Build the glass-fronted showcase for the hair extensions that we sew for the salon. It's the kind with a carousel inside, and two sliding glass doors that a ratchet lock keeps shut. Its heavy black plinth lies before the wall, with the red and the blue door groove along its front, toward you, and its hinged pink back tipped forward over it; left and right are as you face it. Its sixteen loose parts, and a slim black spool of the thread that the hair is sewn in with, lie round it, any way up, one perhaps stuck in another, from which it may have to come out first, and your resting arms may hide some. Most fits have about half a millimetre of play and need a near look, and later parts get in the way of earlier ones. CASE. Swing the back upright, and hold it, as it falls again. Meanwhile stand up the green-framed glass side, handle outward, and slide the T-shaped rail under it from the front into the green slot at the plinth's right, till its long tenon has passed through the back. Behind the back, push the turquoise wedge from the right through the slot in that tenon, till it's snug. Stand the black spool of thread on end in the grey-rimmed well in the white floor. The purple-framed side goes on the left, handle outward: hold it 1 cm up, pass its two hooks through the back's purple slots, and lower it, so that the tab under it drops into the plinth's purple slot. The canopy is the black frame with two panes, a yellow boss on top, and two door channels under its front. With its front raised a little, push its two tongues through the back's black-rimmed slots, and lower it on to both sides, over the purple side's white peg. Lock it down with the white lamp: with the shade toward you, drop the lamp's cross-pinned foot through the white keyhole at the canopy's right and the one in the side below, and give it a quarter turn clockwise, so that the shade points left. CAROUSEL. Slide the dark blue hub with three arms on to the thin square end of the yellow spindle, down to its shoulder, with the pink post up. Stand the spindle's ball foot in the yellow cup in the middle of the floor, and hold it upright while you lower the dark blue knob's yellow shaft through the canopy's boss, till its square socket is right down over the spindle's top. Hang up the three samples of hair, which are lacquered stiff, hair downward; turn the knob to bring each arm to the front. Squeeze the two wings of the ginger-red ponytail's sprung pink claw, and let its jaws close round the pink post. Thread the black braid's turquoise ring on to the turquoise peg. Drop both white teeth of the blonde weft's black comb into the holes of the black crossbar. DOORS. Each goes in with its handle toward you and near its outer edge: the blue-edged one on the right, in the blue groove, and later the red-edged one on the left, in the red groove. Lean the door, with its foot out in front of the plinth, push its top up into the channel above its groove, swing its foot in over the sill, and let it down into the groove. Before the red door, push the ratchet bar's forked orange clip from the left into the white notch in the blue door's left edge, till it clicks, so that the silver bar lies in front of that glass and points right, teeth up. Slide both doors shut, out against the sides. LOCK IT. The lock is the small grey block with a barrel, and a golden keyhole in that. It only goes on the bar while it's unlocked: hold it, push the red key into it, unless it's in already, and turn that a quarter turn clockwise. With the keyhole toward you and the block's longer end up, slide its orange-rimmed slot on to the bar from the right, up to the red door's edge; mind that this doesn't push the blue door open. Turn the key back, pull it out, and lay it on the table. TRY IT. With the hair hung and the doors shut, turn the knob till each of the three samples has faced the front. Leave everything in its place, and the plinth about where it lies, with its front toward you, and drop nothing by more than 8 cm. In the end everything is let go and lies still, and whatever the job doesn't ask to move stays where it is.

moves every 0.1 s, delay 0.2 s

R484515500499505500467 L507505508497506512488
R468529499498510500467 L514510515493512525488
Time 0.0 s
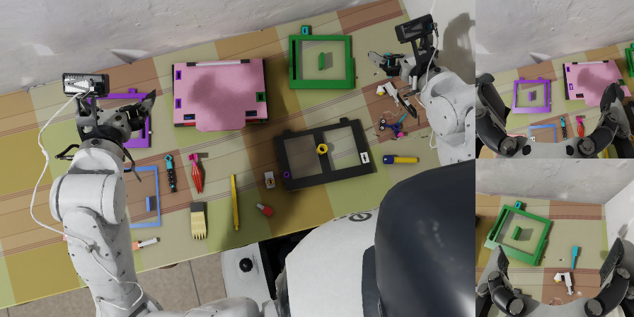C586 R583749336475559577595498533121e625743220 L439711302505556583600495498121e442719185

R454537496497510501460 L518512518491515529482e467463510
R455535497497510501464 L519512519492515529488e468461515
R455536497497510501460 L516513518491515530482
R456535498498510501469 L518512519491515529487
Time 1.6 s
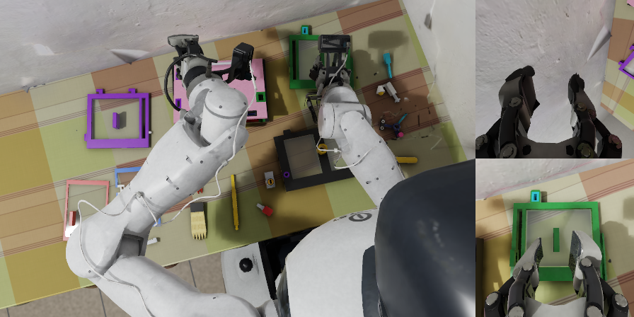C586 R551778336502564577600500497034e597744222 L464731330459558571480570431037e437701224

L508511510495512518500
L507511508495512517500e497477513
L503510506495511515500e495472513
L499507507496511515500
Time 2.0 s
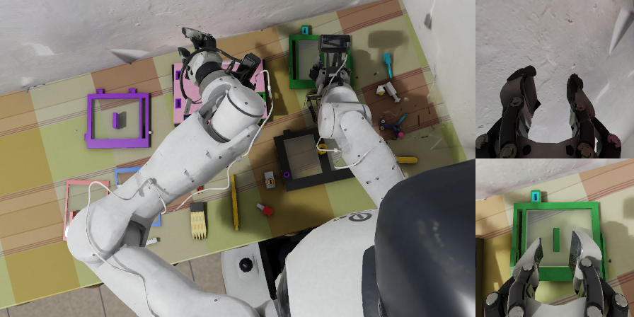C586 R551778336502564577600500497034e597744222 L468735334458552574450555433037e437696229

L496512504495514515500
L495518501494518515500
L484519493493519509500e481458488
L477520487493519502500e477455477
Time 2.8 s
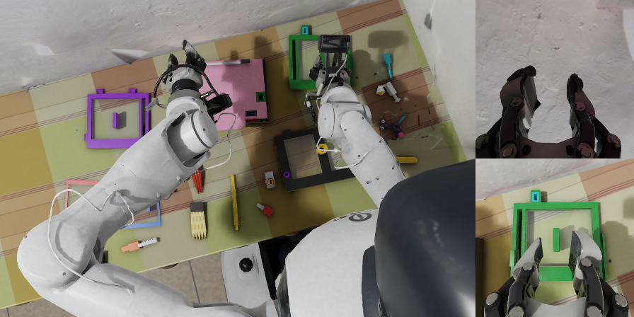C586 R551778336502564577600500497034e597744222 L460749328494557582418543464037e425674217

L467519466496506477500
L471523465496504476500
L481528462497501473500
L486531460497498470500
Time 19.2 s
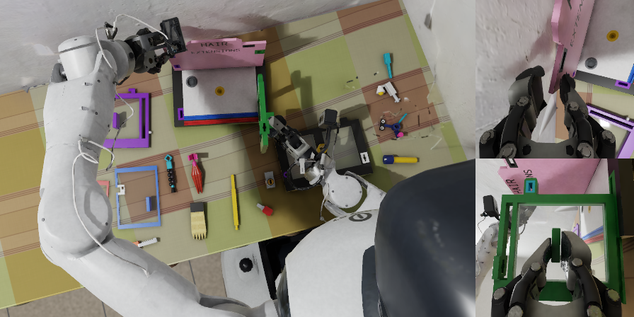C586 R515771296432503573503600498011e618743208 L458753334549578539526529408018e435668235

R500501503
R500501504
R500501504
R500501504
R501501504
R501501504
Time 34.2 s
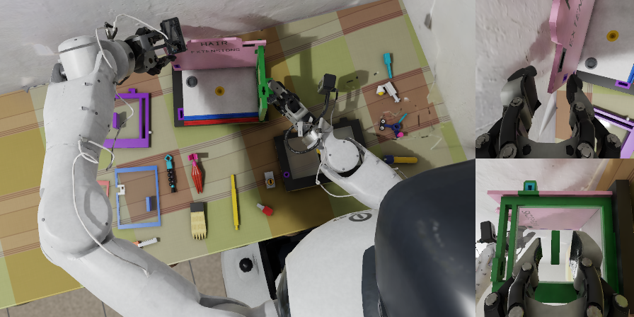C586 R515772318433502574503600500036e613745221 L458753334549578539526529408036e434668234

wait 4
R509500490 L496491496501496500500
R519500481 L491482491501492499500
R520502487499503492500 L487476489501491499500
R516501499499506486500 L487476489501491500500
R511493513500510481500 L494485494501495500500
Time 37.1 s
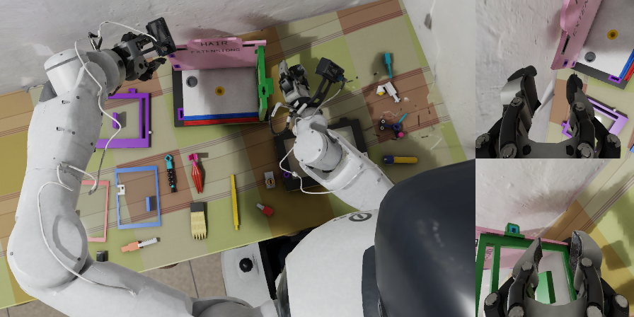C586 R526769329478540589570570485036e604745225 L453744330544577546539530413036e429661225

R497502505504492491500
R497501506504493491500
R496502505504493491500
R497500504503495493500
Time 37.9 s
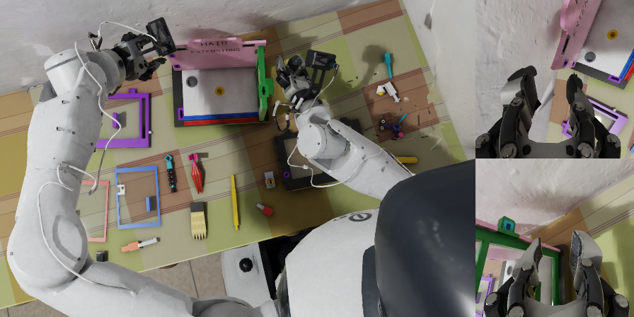C586 R524770333473538589583555502036e609744234 L453744330544577546539530413036e429661225

R500501498
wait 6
R500500501e500500501
R501500503500501501500e501499504
R502500506499502502500e502499508
R504500509499503502500e502498512
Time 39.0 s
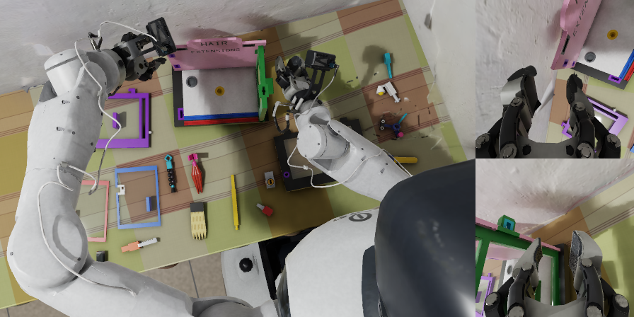C586 R524770333473538588583556501036e609744234 L453744330544577546539530413036e429661225

R506499512500504503500e503497514
R508500515500505503500e503496517
R511501517499507503500e503495520
R514502519498508503500e503494521
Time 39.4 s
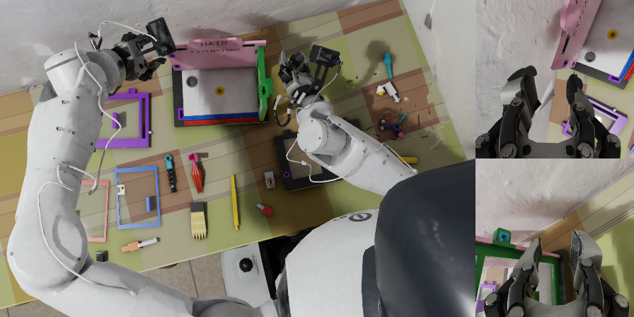C586 R527771337477539589579561494036e610743239 L453744330544577546539530413036e429661225

R517503520498509502500e504493522
R522504522498510501500e505492523
R526504522498510500500e506491524
R530504522497511499500e506490523
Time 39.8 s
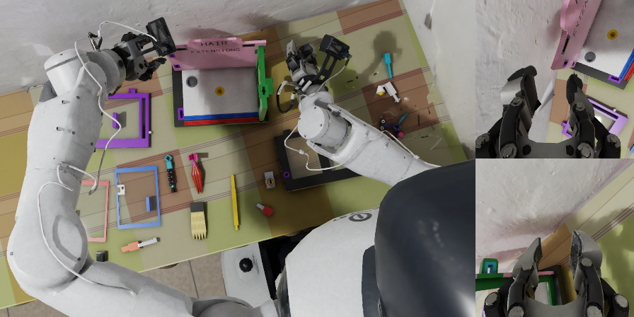C586 R534773345487542590575564481036e612740247 L453744330544577546539530413036e429661225

R532504522497512498500e505489523
R534503521498513497500e504488522
R535503519497512496500e505488521
R535502517497511496500e505488519
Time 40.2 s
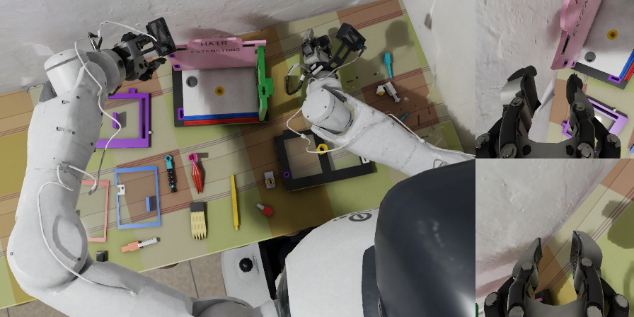C586 R548775352504547588570561463036e614736256 L453744330544577546539530413036e429661225

R535500516498511496500e505489517
R532500513498510496500e504489515
R528499511498509496500e503490513
R524498509499507496500e502492511
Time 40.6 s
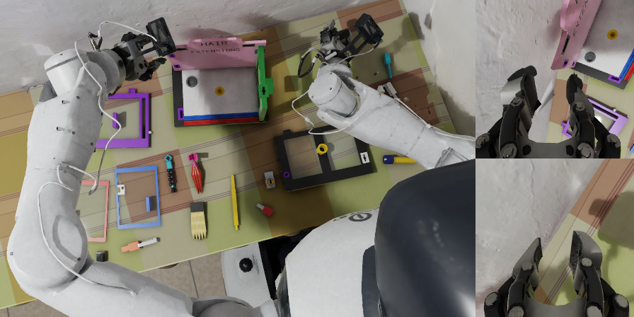C586 R562777357521552583566556449036e616732262 L453744330544577546539530413036e429661225

R518498507499505497500e502494508
R511499504499503498500e501496505
R505498503e500498502
R502499502
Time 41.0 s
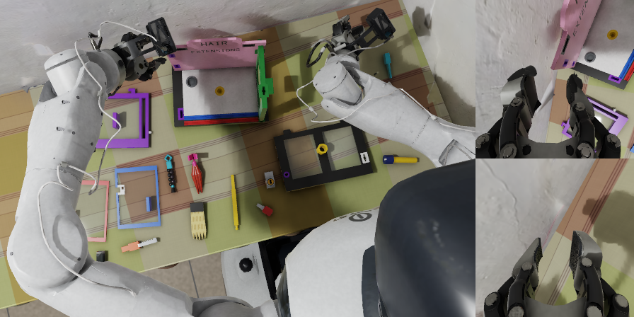C586 R569777359529553580563552443036e617730265 L453744330544577546539530413036e429661225

R502500501
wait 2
Re503491511
Re506480522
R501496503e505475526
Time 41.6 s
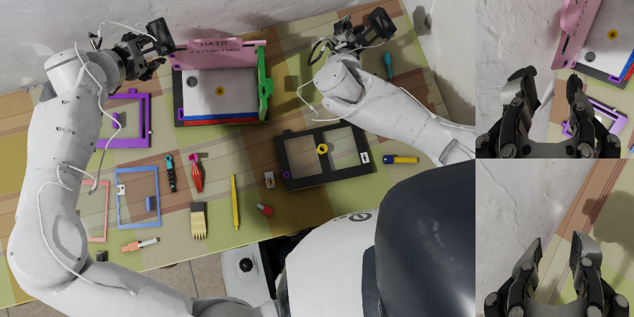C586 R569778359529554579563552442036e617728267 L453744330544577546539530413036e429661225

R501497502e503472527
R504496503e501468528
R508494505503502498500e499464529
R510496504502502498500e496461529
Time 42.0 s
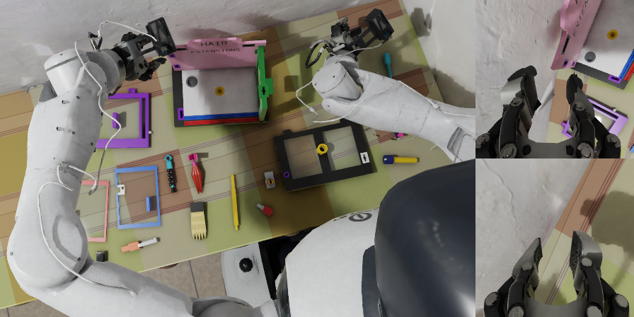C586 R567778359527554580564552443036e619720275 L453744330544577546539530413036e429661225

R512499503501502498500e494459528
R513499503500503498500e490455528
R512499503500503498500e484452527
R515498504501503498500e480449526
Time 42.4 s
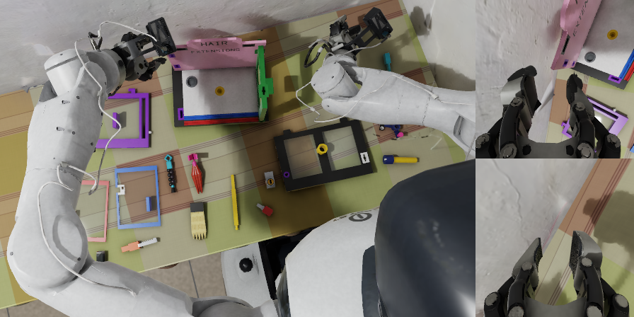C586 R565777359526553580564552444036e617711282 L453744330544577546539530413036e429661225

R520497505502504498500e477446524
R524497506502505497500e472444522
R527495508502506497500e467442520
R531493510503507496500e463440517
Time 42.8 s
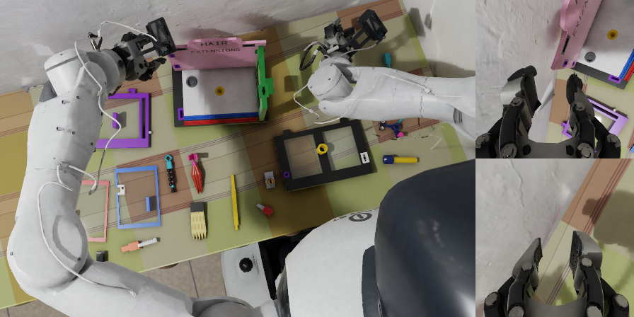C586 R561778357523555580565553445036e612703287 L453744330544577546539530413036e429661225

R535491513504507496500
R539488517505508495500
R539492514503509496500e481463508
R535495511502508497500e480464508
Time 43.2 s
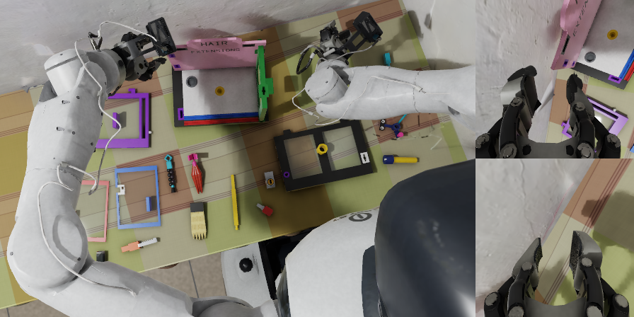C586 R560778357522554581566552446036e606695290 L453744330544577546539530413036e429661225

R536488516505508496500
R540486518505509496500
R540489516504510497500
R540489516504509497500
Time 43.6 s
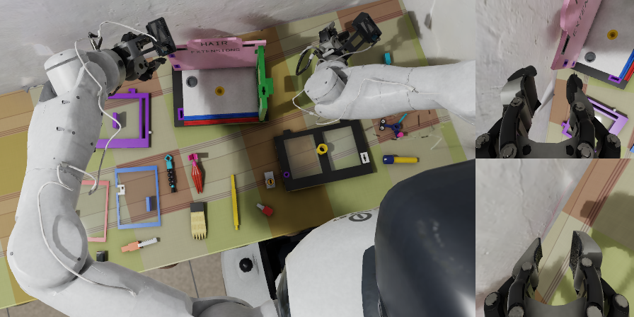C586 R559779356521556580567552446036e602691291 L453744330544577546539530413036e429661225

R540489516504509497500
R541490516504510497500
R533496510503508496500
R524501504501505497500
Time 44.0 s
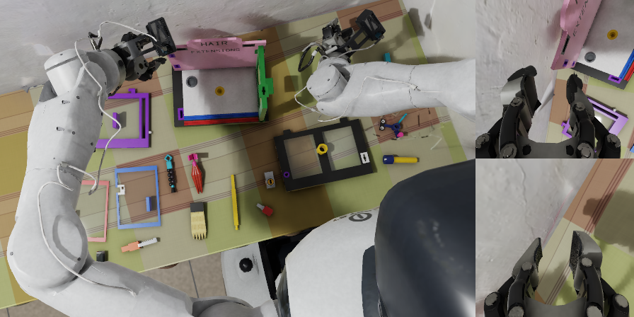C586 R563776359525554581564553445036e603689291 L453744330544577546539530413036e429661225

R514501501500502498500
R509501500
R506501500
R504500500
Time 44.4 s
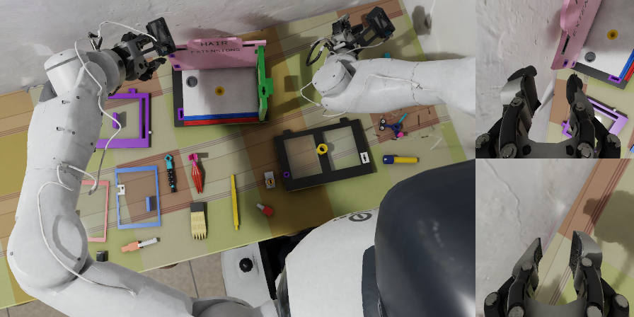C586 R568777360529552580564552443036e603688292 L453744330544577546539530413036e429661225

R502500501
hold
hold
hold
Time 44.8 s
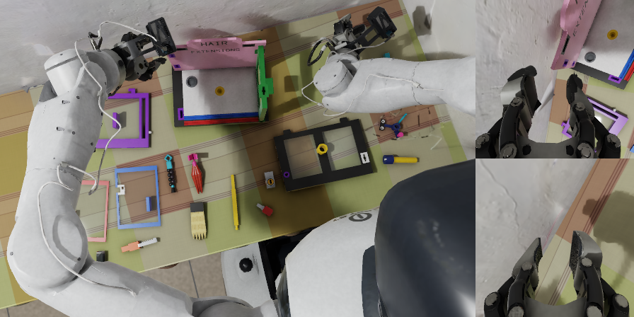C586 R569777360529552580564552443036e603687292 L453744330544577546539530413036e429661225

hold
R501498499492494499500 L490504490497508508500
R503497498483487497500 L480508479494515516500
R510490499480484496500 L474507477494516519500
R511489497478481495500 L475506476494516519500
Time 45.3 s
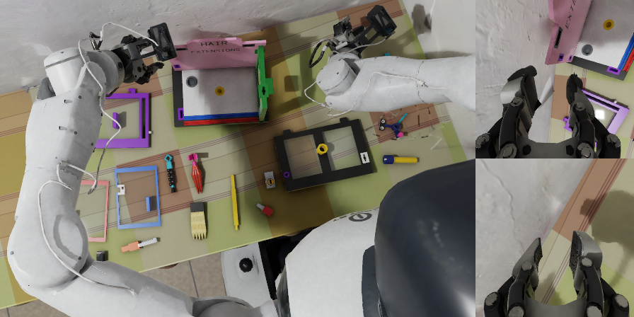C586 R569778359523562575570542443036e607682292 L449746325539584538524530408036e429660225

R512491495481484495500 L476507476494516519500
R513491496486487496500 L477507476494516518500
R513495492486487495500 L477508474494514517500e504482500
R515495492486487494500 L477508472493512516500e504481499
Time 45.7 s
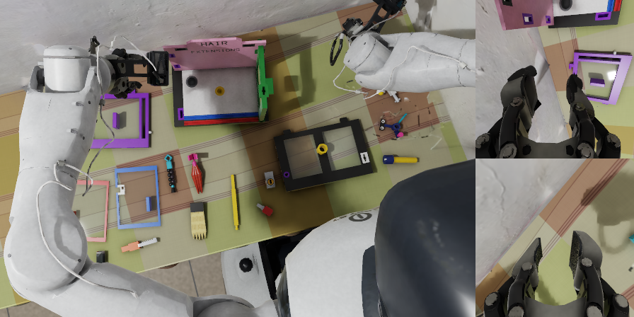C586 R573776356510581558586522454036e616669293 L437750314520595523493525403036e430655225

R515495491485485494500 L476509468492508515500
R517496490484485494500 L477510467492503512500
R518496492485486494500 L477511464493498509500
R517497492486486495500 L478511463493495507500e499490491
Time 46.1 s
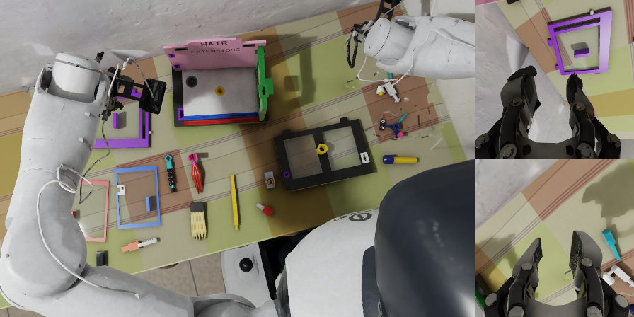C586 R578776350507592538596505471036e619661292 L427755302501599511477511403036e430650223

R518500491485486495500 L481511464493492505500e501490494
R520503491484486495500 L481509467494491505500
R523509490482485496500 L484510466494488502500
R528516487479484497500 L484512464494485500500
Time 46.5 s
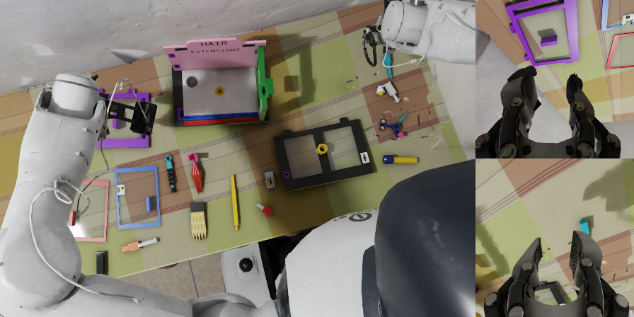C586 R584776345506599516600495493036e617659292 L418759287492600502487501401036e429648219

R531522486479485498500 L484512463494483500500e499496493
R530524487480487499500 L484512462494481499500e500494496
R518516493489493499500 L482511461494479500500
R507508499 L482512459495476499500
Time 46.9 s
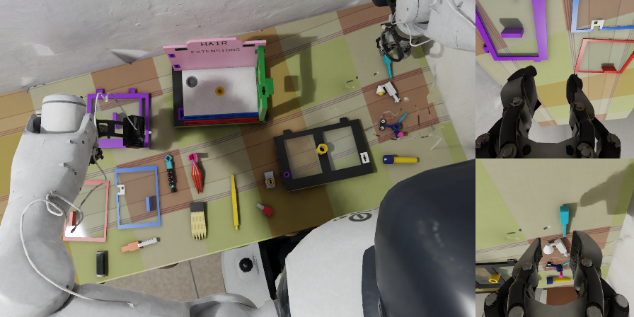C586 R595784338507599486598496518036e613665293 L412764272494599491512492401036e427648215

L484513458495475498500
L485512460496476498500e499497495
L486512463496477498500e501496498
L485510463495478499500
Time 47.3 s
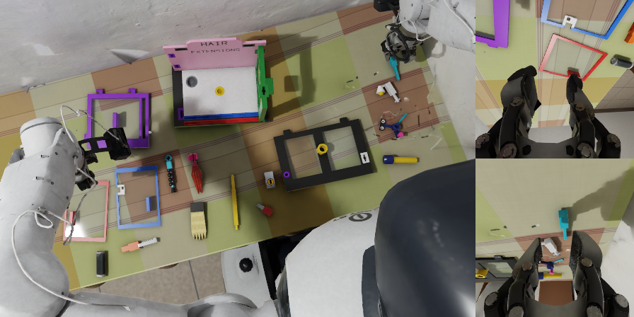C586 R596786338508598484598495519036e612670293 L407769256502599484546485412036e426649211

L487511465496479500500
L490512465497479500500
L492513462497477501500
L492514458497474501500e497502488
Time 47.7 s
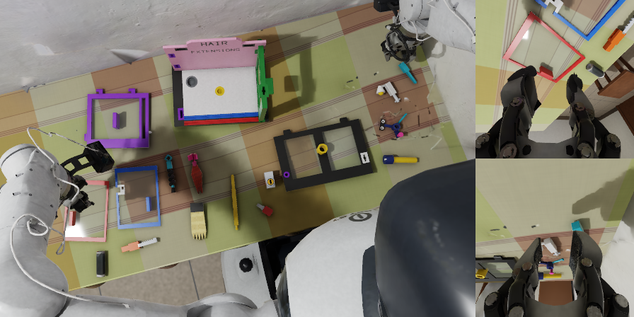C586 R596786338508598484598495520036e612670293 L403774242509598481570480432036e425649208

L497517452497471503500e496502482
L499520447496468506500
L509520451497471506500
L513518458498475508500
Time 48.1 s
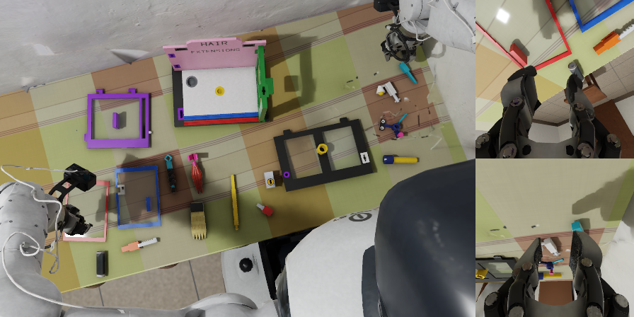C586 R596786338508598484598495520036e612670293 L400781224512598482594483469036e423650202

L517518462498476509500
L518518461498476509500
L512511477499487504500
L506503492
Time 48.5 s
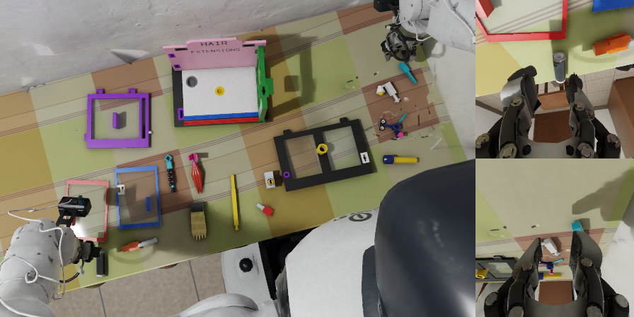C586 R596786338508598484598495520036e612670293 L404788208504599484600497506036e423649195

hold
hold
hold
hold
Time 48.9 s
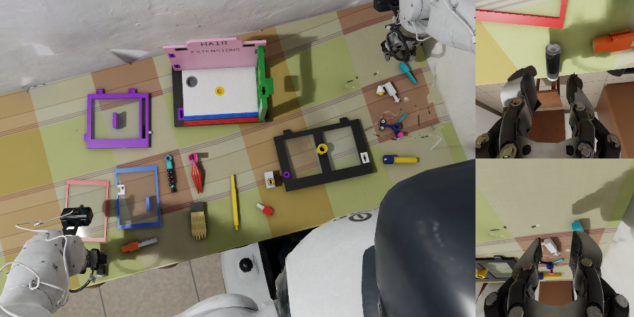C586 R596786338508598484598495520036e613669293 L405789206504598483600497509036e423650194

R511500494499486501500
R522499488499472501500
R530498484500470499500
R529498484500470499500
R518498490499484499500
R507498496
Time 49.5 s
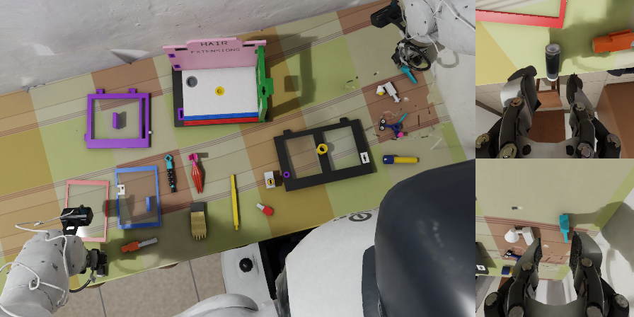C586 R605786332513598489579496561036e614665293 L405789206504598483600497509036e423650194

R502498500
R502499500
R502499500
R502499500
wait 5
R500509502 L500512500500501500500
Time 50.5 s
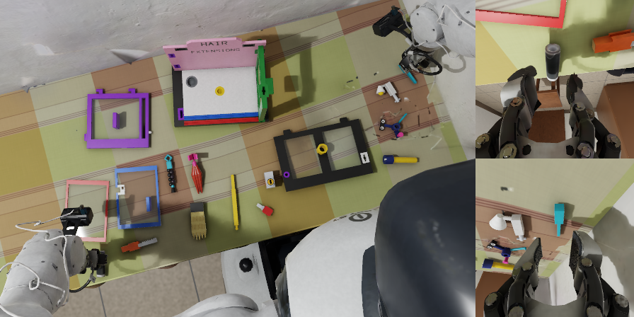C586 R607785331514598488578496562036e614663293 L405789206504598483600497509036e422651193

R500516504500501500500 L500521500500503500500
R499516502 L501519498
R497513502 L500515499
R497510502 L500514500
R497509501 L501513500
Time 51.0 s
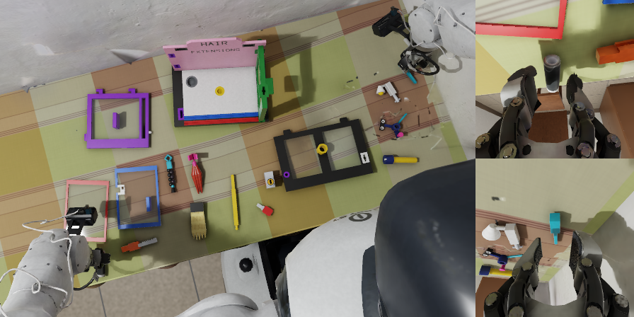C586 R607791333514598488579496561036e614668293 L405796206504598483600497506036e421658190

R497508501 L500510499
R497505500 L500505499e500504501
R497505500 Le500500504
R497506501
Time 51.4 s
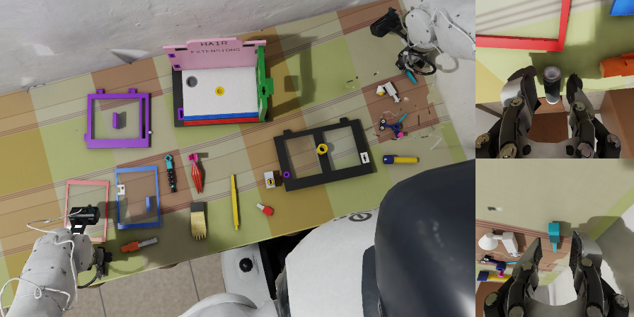C586 R607793333514598488579496561036e613671293 L406800206504598483600497506036e421663187

R497507500
R498507500
R497507500
R497505500
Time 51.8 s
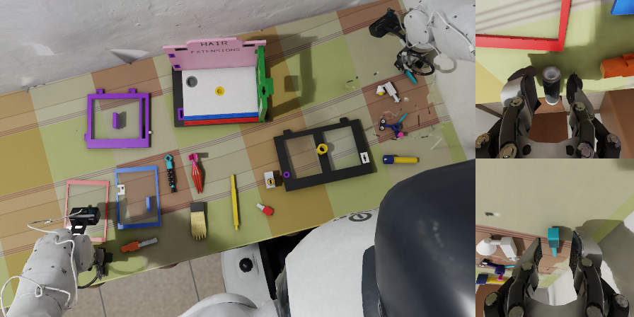C586 R607795334514598488579496561036e612673293 L405800206504598483600497506036e420663187

R497503500500500501464 L500500500500501500464
R498501500500500501464 L500500500500501500464
R498501500500500501478 L500500500500500500478
R498501500500500500488 L500500500500500500480
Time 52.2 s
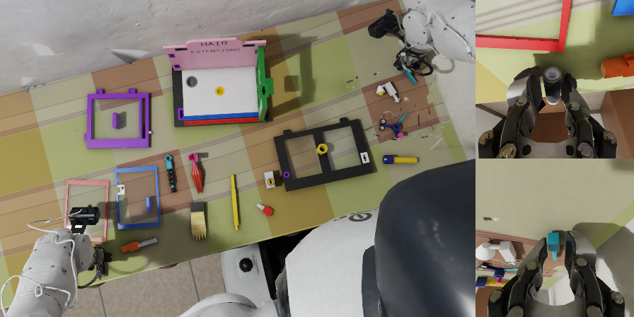C586 R607796334514598488579496561013e612674293 L405800206504598483600497506021e420663187

R498501500500500500488 L500500499500500500480
R498501500500500500488 L500500499500500500480
hold
hold
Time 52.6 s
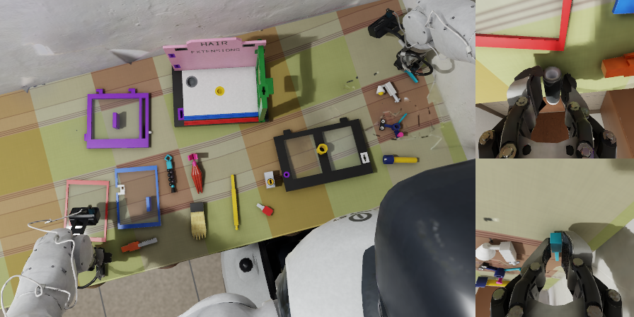C586 R607796334514598488579496561013e612673293 L405800205504598483600497506021e421661188

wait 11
R500487496 L500486501
R501473493 L501472501
R496463498503497502490 L503467512
R489462501505495504490 L507468517501501501490
R473462502508491508490 L517473530503501500490
